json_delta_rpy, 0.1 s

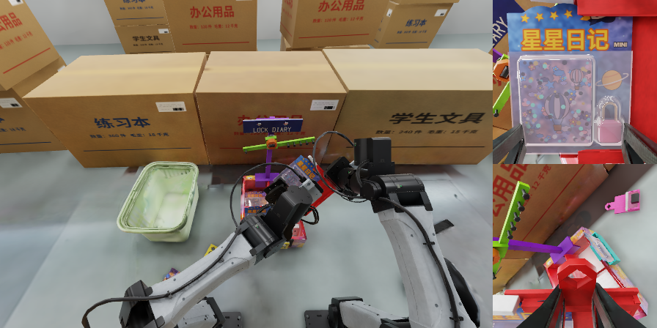R 322 -177 344, 73 9 -68, -45 -68 -58, 26. L 297 -55 311, 88 -30 -37, -47 -67 -57, 78. Camera -71 69 822, 68 1 -73, -1 -100 -2

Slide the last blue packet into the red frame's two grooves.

{"right": {"grip": 0.14}, "left": {"grip": 0.68}}
